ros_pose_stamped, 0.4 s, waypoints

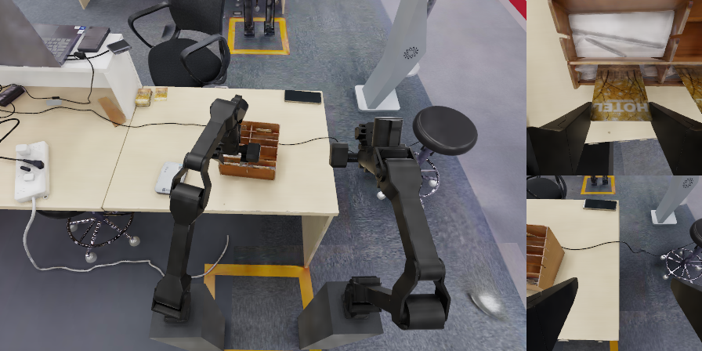R 354 -251 270, 75 -1 -66, -2 -100 0, 86. L 432 110 101, 2 0 -100, -13 -99 -1, 52. Camera -149 37 920, 54 -3 -84, -2 -100 3
right_pose: {position: {x: 0.3537, y: -0.2507, z: 0.2701}, orientation: {x: 0.911, y: -0.007, z: 0.412, w: 0.005}}
right_gripper: {position: 0.0860}
left_pose: {position: {x: 0.4316, y: 0.1098, z: 0.1009}, orientation: {x: -0.998, y: 0.066, z: -0.007, w: 0.003}}
left_gripper: {position: 0.0516}

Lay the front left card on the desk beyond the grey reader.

right_pose: {position: {x: 0.3537, y: -0.2505, z: 0.2702}, orientation: {x: 0.911, y: -0.006, z: 0.412, w: 0.004}}
left_pose: {position: {x: 0.4131, y: 0.1179, z: 0.1538}, orientation: {x: -0.993, y: 0.065, z: -0.094, w: -0.004}}
left_gripper: {position: 0.0478}
